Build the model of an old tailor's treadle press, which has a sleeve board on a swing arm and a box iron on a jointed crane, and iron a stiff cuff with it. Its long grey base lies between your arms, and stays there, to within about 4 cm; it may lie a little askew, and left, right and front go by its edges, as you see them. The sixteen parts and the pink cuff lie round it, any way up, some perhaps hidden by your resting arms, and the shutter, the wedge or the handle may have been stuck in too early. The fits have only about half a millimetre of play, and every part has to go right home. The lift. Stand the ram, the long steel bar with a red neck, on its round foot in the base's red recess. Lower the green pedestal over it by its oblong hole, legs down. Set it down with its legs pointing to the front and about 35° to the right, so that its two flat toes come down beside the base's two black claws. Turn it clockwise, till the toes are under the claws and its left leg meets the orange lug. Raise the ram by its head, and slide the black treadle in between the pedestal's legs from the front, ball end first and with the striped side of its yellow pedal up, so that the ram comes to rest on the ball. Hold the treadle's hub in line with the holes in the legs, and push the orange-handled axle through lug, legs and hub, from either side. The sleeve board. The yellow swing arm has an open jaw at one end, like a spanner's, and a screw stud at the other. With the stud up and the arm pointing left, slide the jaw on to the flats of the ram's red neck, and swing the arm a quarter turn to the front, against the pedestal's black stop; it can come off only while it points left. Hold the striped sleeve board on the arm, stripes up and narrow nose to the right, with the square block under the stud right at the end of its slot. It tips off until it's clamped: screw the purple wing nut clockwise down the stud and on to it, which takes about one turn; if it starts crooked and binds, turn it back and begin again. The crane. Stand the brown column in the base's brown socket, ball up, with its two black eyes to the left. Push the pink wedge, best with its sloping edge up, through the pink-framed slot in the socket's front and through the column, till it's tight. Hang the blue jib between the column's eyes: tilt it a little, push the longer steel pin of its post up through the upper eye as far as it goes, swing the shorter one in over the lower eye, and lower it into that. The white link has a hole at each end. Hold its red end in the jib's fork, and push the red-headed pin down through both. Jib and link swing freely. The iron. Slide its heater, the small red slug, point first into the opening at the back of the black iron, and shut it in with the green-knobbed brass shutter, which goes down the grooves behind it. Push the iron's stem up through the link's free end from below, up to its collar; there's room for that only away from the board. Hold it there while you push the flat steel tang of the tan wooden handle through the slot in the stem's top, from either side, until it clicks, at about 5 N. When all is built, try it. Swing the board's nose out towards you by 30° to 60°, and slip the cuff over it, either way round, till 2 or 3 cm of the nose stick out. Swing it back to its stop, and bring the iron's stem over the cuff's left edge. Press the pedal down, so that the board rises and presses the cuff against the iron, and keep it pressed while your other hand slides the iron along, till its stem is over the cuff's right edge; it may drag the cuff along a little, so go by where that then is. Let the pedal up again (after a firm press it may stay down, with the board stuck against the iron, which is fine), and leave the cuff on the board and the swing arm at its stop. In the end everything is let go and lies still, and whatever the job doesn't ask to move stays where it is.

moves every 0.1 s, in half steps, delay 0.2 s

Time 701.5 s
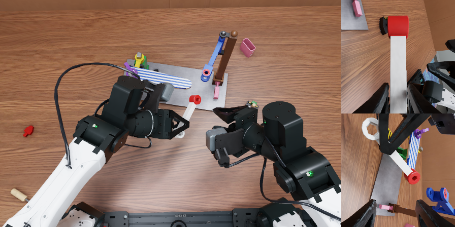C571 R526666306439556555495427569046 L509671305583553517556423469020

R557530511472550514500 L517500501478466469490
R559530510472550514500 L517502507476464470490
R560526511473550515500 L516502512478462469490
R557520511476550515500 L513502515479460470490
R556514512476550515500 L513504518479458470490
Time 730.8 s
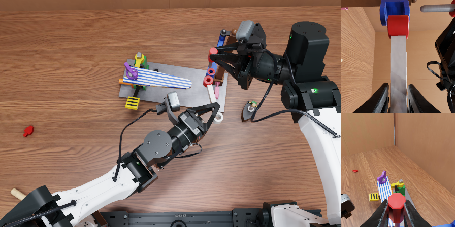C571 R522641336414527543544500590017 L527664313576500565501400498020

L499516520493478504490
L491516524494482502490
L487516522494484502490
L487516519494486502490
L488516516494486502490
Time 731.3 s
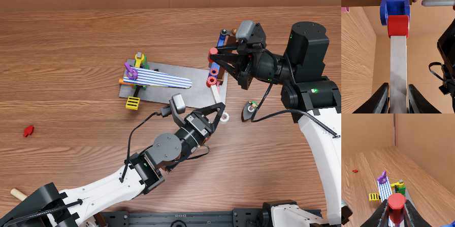C571 R522641336414527543544500590017 L530664313573501569502400499020

L488516516494486502490
L488516516494488502490
L488516516494488502490
L488516516494488502490
L488516516494488502490
L492518515494484502490
L499520514494480502490
L502522514493478501490
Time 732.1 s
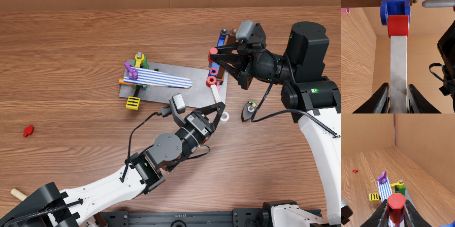C571 R522641336414527543544500590017 L530664313572501569502400499020

L495522515493480501490
L487522519494482502490
L487520522494484502490
L489510515496488501490
L492510507496494501490
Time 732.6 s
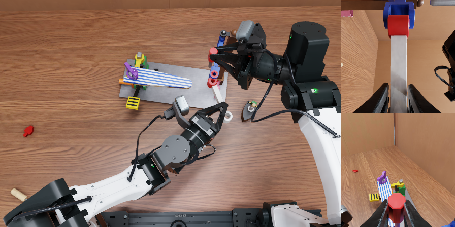C571 R522641336414527543544500590017 L532665315568502574503400500020

L496510501
L496510498
L497510497
L497510497
L497510497
L497510497
L497508497
L497508497
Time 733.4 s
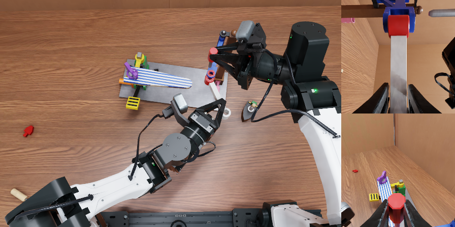C571 R522641336414527543544500590017 L531665316565502576503400501020

L497508497
L497508497
L497508497
L499508496
L499508496
L497508497
L497508497
L499508498
L499508498
L499508498
L499508498
L499508498
L499508498
L499508498
L499506498
L497504503500504500490
L494502508502510499490
L494502508504514499490
L498502507504512499490
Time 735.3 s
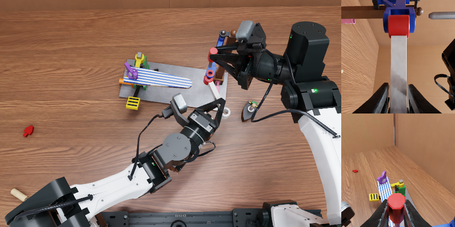C571 R522641336414527543544500590017 L530665317564503576503400501020

L508506501503512500490
L510506496503510500490
L510506496503508500490
L509504495501508502490
L507504496501508502490
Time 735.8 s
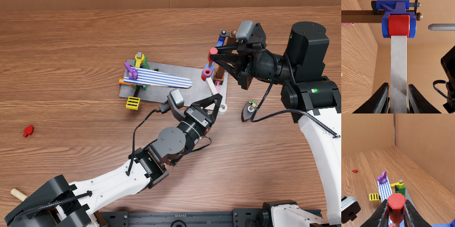C571 R522641336414527543544500590017 L529665320566502575501400501020

L507504496503506500490
L507504496503506500490
L507504496503506503490
L507504496503506503490
L507504496503506503490
L507504496501506502490
L507504496501506502490
L507504496503506503490
L507504496503506503490
L507504496501506502490
L507504496501506502490
L507504496503506503490
L507504496503506503490
L507504496501506502490
L507504496501506502490
L507504496503506503490
L507504496503506503490
L507504496503506503490
L507504496503506503490
L507504496501506502490
L507504496
